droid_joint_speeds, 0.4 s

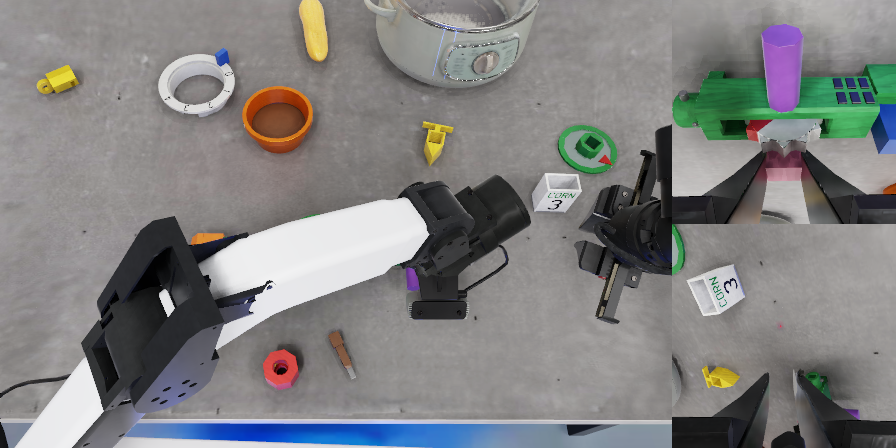R joints 4 67 61 -56 -4 110, 282 -272 163, 42 9 -90, -88 30 -38, 14. L joints -60 133 113 -52 -29 123, 337 -101 55, 51 2 -86, -4 100 0, 20. Camera 4 -1 706, 46 0 -89, 3 -100 2

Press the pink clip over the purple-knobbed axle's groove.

[-0.01, 0.01, 0.01, -0.01, -0.02, -0.02, 0.84, 0.00, 0.00, 0.01, 0.00, 0.01, 0.00, 0.61]
